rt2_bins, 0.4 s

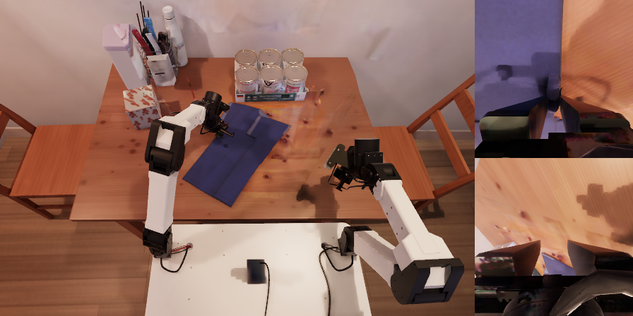R 259 -292 145, 57 1 -82, -72 48 -50, 35. L 465 136 17, 28 -20 -94, 55 83 -1, 14. Camera -169 39 958, 48 2 -88, 2 -100 -2

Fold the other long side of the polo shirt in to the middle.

0 128 128 128 128 128 128 148 121 119 161 164 108 127 255
